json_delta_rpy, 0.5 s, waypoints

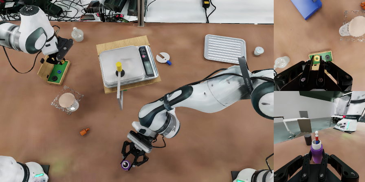R 66 60 48, -75 53 -40, 58 81 -1, 41. L 577 433 142, 1 2 -100, -93 37 0, 26. Camera 3 0 1023, 42 2 -91, 3 -100 -1

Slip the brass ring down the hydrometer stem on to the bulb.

{"right": {"position": {"x": -0.1, "y": -0.1, "z": -0.1}, "rotation": {"roll": 0.0, "pitch": -0.1, "yaw": 0.1}, "grip": 0.00}, "left": {"position": {"x": -83.0, "y": -38.4, "z": 27.8}, "rotation": {"roll": -1.0, "pitch": 0.8, "yaw": -11.3}, "grip": 0.00}}
